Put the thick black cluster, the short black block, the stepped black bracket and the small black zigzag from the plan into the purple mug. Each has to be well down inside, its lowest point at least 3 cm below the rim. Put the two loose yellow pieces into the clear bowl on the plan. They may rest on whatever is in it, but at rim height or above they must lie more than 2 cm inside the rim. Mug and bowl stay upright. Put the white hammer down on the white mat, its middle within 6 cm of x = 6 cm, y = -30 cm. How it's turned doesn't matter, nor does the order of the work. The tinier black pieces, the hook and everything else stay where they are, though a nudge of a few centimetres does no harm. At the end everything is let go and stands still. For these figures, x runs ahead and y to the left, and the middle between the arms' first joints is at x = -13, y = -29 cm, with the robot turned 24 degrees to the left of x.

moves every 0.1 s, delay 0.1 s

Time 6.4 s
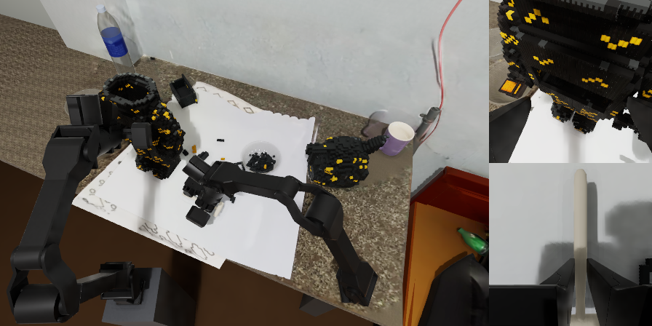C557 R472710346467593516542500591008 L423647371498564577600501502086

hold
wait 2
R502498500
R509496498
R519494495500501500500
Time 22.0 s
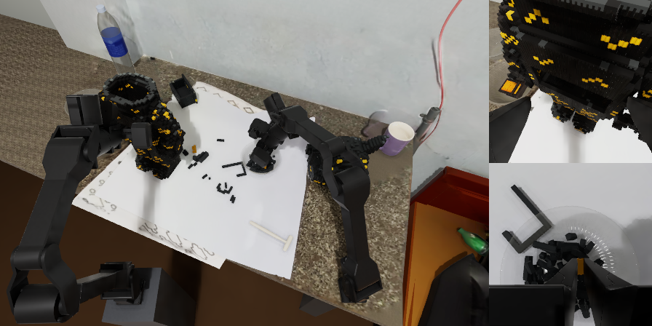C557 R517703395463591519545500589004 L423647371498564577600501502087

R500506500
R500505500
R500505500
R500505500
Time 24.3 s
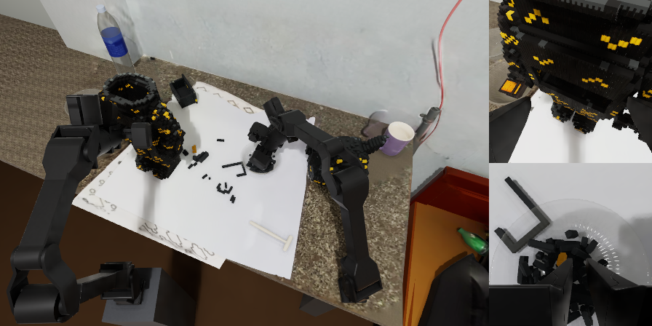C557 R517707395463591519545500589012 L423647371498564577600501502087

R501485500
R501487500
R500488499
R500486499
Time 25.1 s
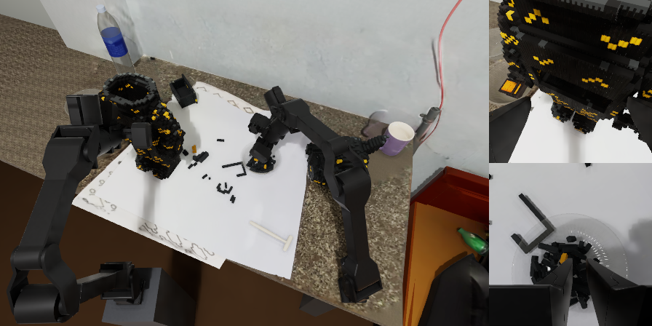C557 R517696395463591519545500589012 L423647371498564577600501502087

R500488500
R500485499
R500485499
R500489500
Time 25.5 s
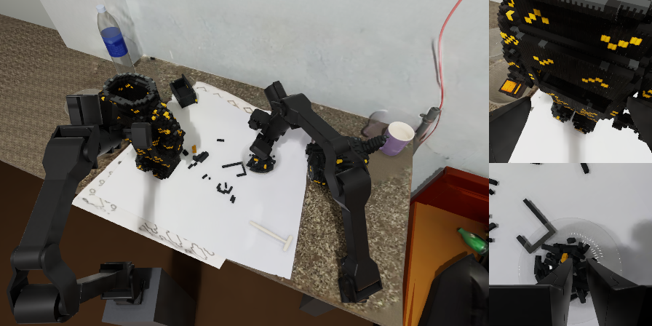C557 R517691395463591519545500589012 L423647371498564577600501502087

R500496500
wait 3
R499500499
R498502499499502500500
R496504497498504499500
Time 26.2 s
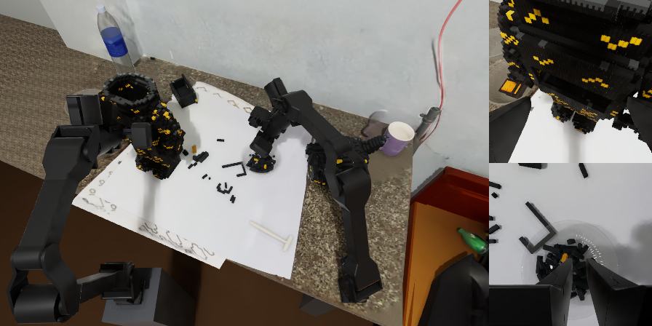C557 R517689395463591519545500589012 L423647371498564577600501502087

R493505496497507499500
R491507495496509498500
R489508494496511498500
R487508493496512498500
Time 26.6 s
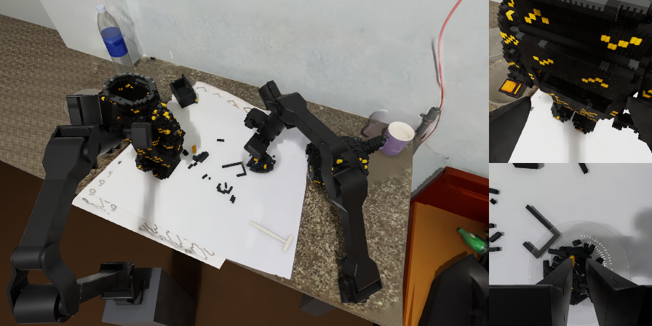C557 R514692393467592519554502584012 L423647371498564577600501502087

R486509492496514498500
R485510491496516498500
R484510489496517498500
R484511488497518497500
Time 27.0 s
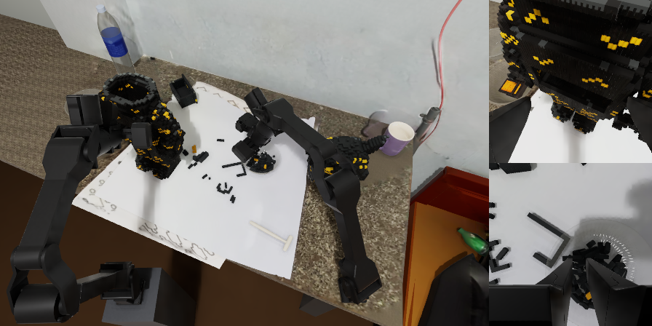C557 R509695390474594520570504571012 L423647371498564577600501502087

R483511488497519497500
R483511488498519498500
R482510487499520498500
R483510486500520498500
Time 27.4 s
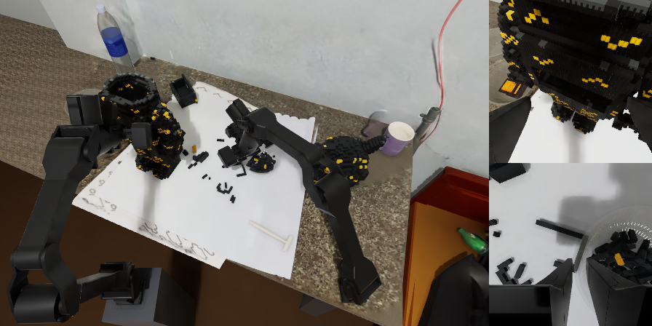C557 R502700385484596522586503551012 L423647371498564577600501502087

R483510485501521498500
R483509485502521499500
R483509485502520500500
R483508485503519501500
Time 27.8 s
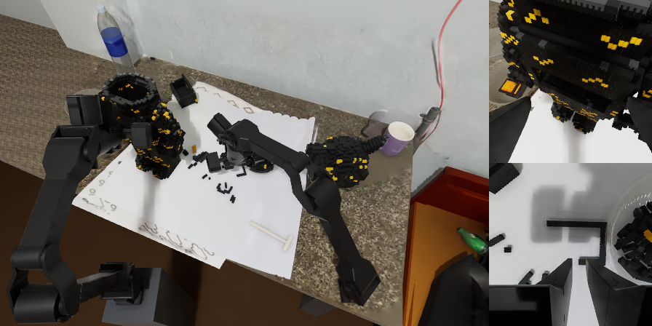C557 R495704379494596527597499524012 L423647371498564577600501502087

R484507486504519501500
R485507486505518501500
R486506486505517502500
R487505486505515502500
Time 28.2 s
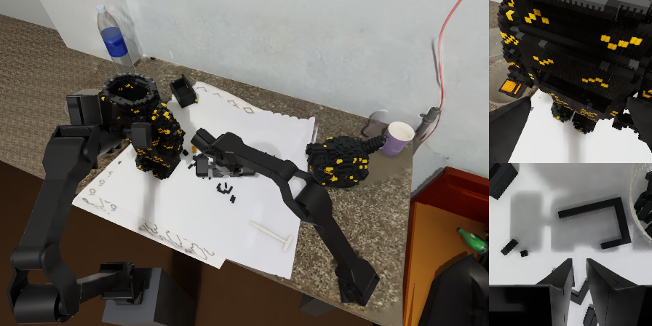C557 R489707373501594534600499499012 L423647371498564577600501502087

R488504487505514502500
R490503489505512502500
R491503491504511503500
R493503491503509502500
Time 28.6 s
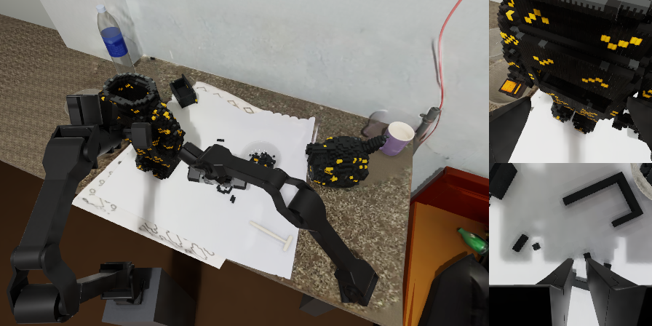C557 R484708368506591540598502481012 L423647371498564577600501502087

R494502493503508502500
R496501495503505501500
R497500497502503501500
R499500499
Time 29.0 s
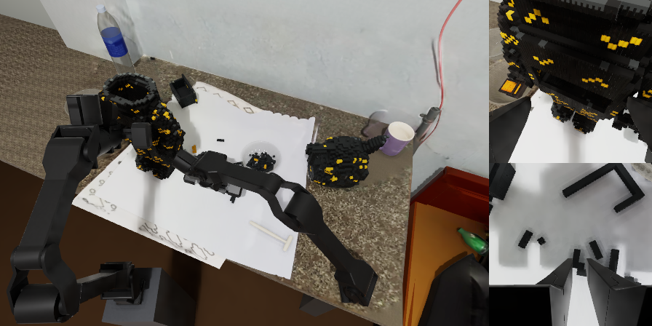C557 R482709365508590543596505472012 L423647371498564577600501502087

R500501500
hold
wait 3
R500503501500500500506
R500505502500500500506
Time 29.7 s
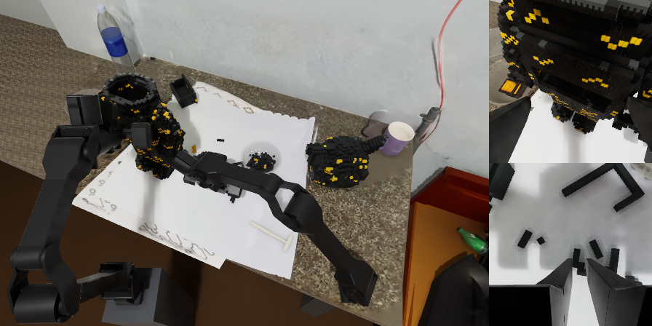C557 R482709365508590544596506471014 L423647371498564577600502502087

R500507503
R501507503
R501506502
R500504502
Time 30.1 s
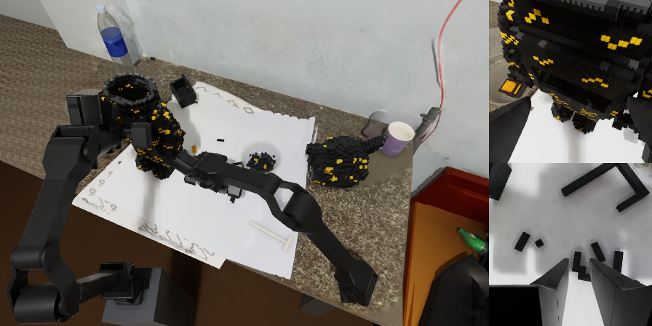C557 R482711366508590544596506471018 L423647371498564577600502502087

R500505502
R500504503
R500504502
R500505501
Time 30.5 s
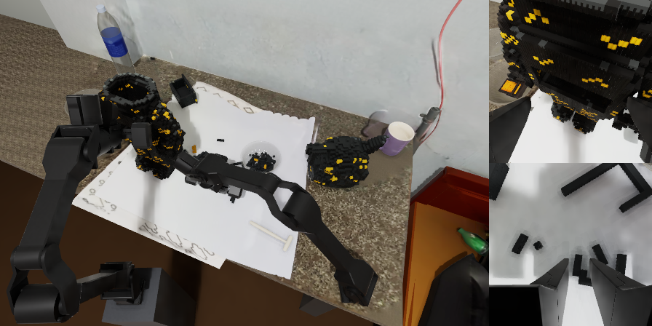C557 R482713367508590544596506471018 L423647371498564577600502502087

R500505501
R500505501
R500505502
R500504502
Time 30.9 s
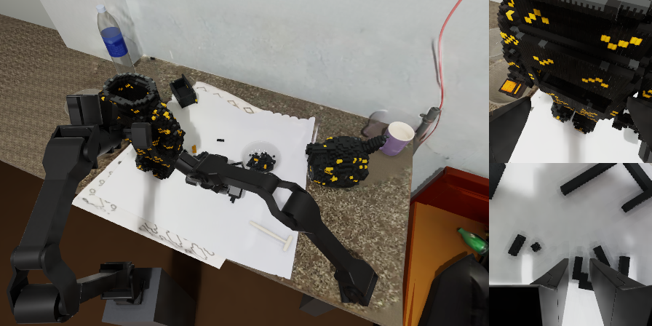C557 R482715368508590544596506471018 L423647371498564577600502502087

R500504502
R500504502
R500503501
hold
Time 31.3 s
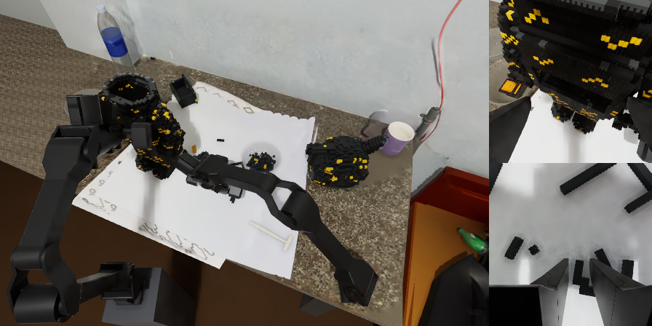C557 R482716368508590544596506471018 L423647371498564577600502502087

hold
hold
R500500500500500501494
R500500500500500501494
R500500500500500500493
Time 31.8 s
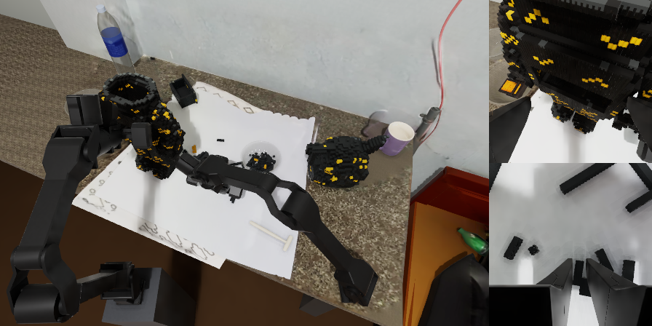C557 R482717368508590544596506471012 L423647371498564577600502502087

R500500500500500500495
R500500500500500500496
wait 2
R500495500500500500504
R501489499
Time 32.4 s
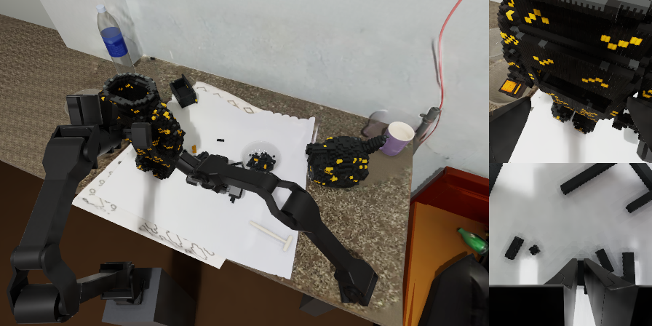C557 R482716368508590543596506471004 L423647371498564577600502502087

R500484500
R500482500
R500484500
R500490500
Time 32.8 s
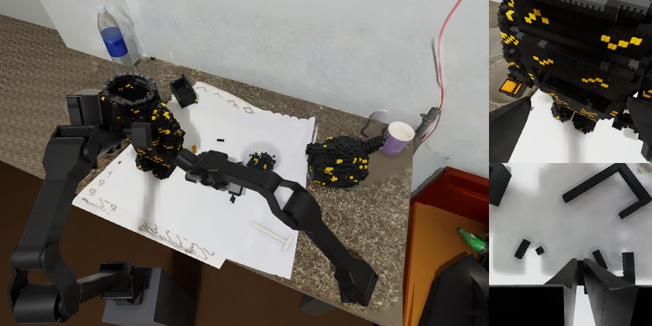C557 R482711368508590543596506471004 L423647371498564577600502502087

R500495500
R499498500
hold
hold
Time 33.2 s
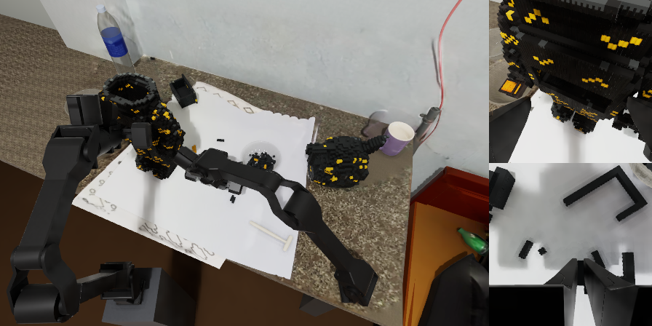C557 R482709368508590543596506471004 L423647371498564577600502502087

hold
hold
R503496505500501500500
R512487517500504503500
R524474534501509507500
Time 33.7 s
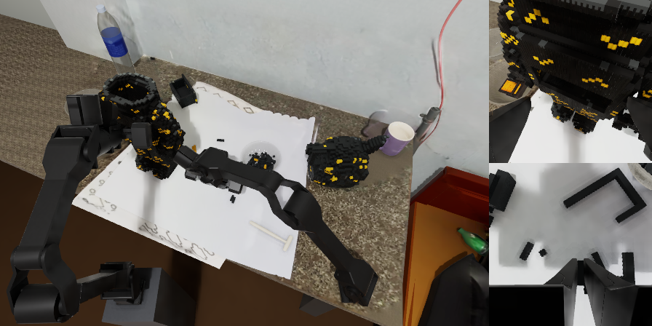C557 R483708370508590543595506470004 L423647371498564577600502502087

R539462550503513511500
R555449560504516514500
R570440563506518516500
R584433561508520516500
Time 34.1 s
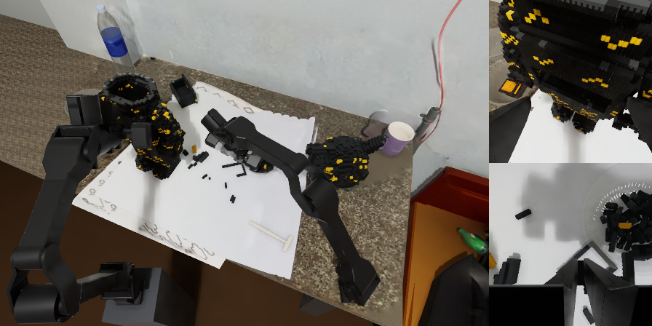C557 R501692390502589546585522453004 L423647371498564577600502502087

R596428554510521516500
R605424543512520515500
R610424530514520514500
R607427516515519511500
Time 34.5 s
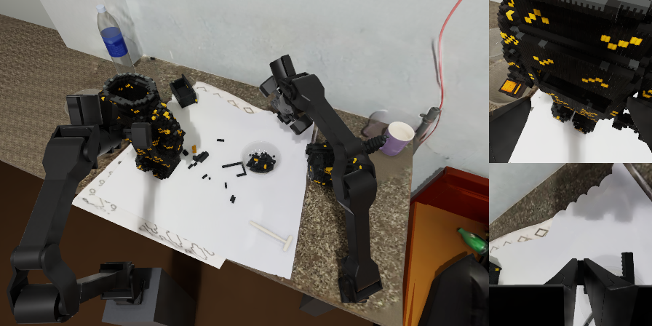C557 R540663412499581558561547436004 L423647371498564577600502502087

R599432503515517509500
R587439493514514506500
R571450488511512504500
R550462487509509503500
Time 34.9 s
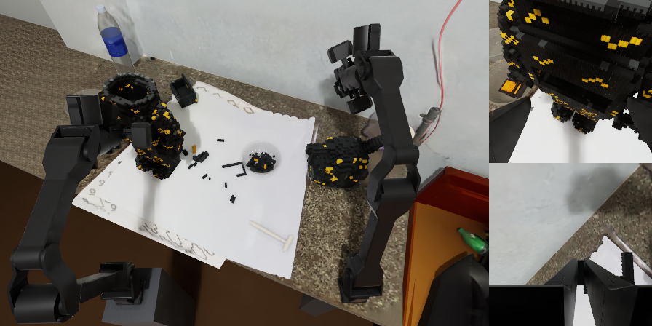C557 R579637413505568573539565435004 L423647371498564577600502502087

R529477491505505502500
R512492496
R502498499
hold
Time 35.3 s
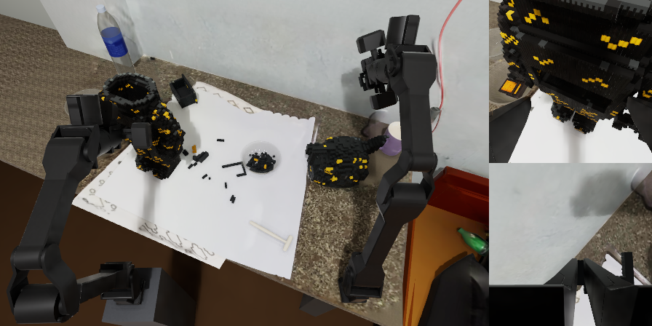C557 R590629410509564576534570437004 L423647371498564577600502502087

hold
hold
R511509506499502500500
R543537520494507502500
R583572531489513505500
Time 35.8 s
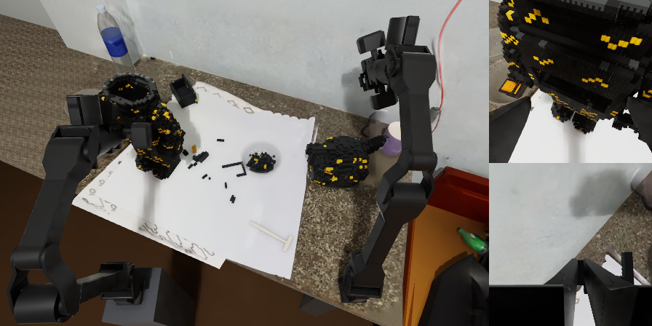C557 R593632412510565575532570436004 L423647371498564577600502502087

R613598528486517509500
R622607511487518511500
R608595494490516510500
R571563489494510507500
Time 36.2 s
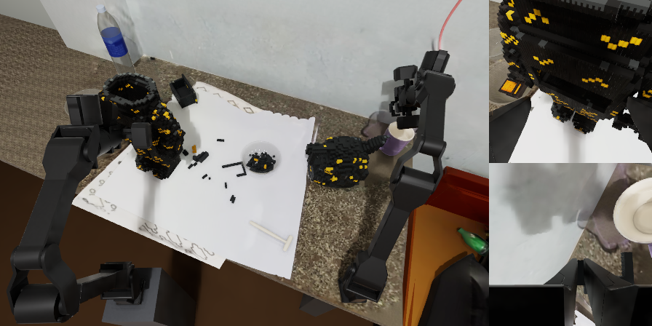C557 R636670419517579559507559420004 L423647371498564577600502502087

R527526495498504503500
R503503500
R498498501
hold
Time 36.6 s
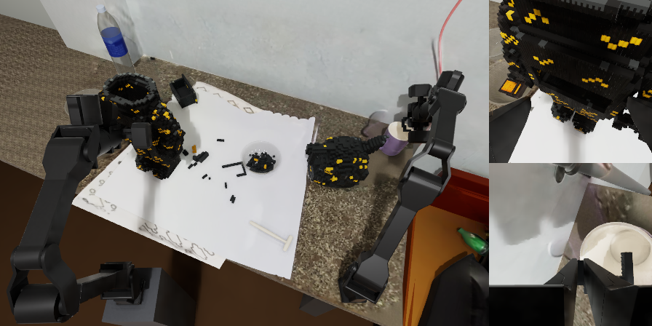C557 R648681416517581556500556417004 L423647371498564577600502502087

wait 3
R501505500499500500500
R501511501498500501500
R500515502497499501500
R499516501497499501500
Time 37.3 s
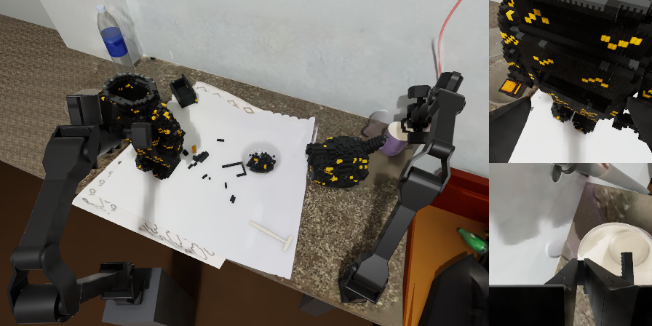C557 R648684417516582554499555417004 L423647371498564577600502502087

R499516501497500501500
R500516501
R500515501498500501500
R499511500
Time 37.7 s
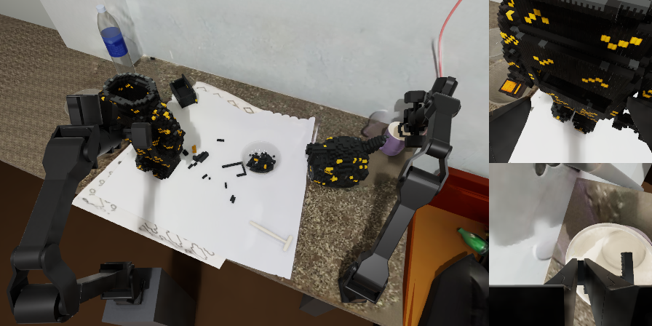C557 R648690417515584552499552415004 L423647371498564577600502502087

R499509500498499500500
R499510501498499500500
R500510501498500501500
R500509501
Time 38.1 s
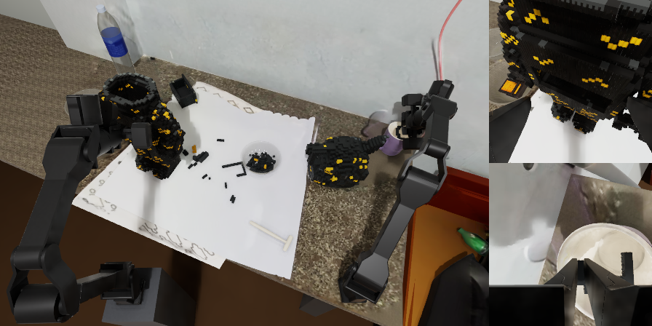C557 R648694417514586550499550414004 L423647371498564577600502502087

R500508500498500500500
R499508500
R500507501
R500506501499499501500
